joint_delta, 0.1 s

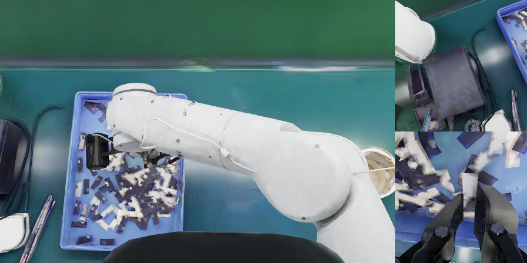R joints 10 -107 -41 -58 10 -23 57, 391 97 38, 1 0 -100, 99 11 1, 10. L joints 105 -52 -145 -120 11 -31 -77, 354 449 293, 76 -31 -57, -37 -93 2, 120. Camera 181 0 984, 26 0 -97, 0 -100 0

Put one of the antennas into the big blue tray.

R499502500501499497499514
